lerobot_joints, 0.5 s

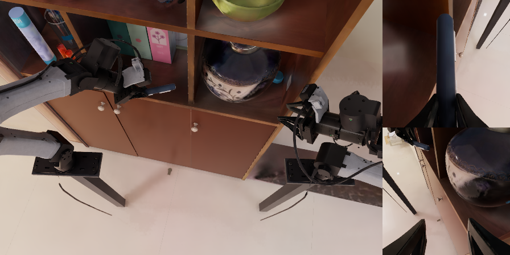R joints 64 15 37 -50 6 6, 96 -244 217, 48 74 -48, 83 -56 -4, 45. L joints -37 70 42 -26 23 34, 203 160 122, 19 -64 -74, -98 -21 -6, 19. Camera -253 0 918, 39 1 -92, 3 -100 0
{"right_j1.pos": 63.9, "right_j2.pos": 15.2, "right_j3.pos": 36.7, "right_j4.pos": -50.3, "right_j5.pos": 5.9, "right_j6.pos": 5.7, "right_grip.pos": 46, "left_j1.pos": -37.4, "left_j2.pos": 69.6, "left_j3.pos": 42.1, "left_j4.pos": -26.5, "left_j5.pos": 23.3, "left_j6.pos": 33.6, "left_grip.pos": 20}

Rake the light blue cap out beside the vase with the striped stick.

{"right_j1.pos": 69.5, "right_j2.pos": 28.5, "right_j3.pos": 30.2, "right_j4.pos": -25.5, "right_j5.pos": 1.8, "right_j6.pos": 5.4, "right_grip.pos": 46, "left_j1.pos": -48.9, "left_j2.pos": 59.1, "left_j3.pos": 47.1, "left_j4.pos": -36.8, "left_j5.pos": 19.7, "left_j6.pos": 26.4, "left_grip.pos": 0}
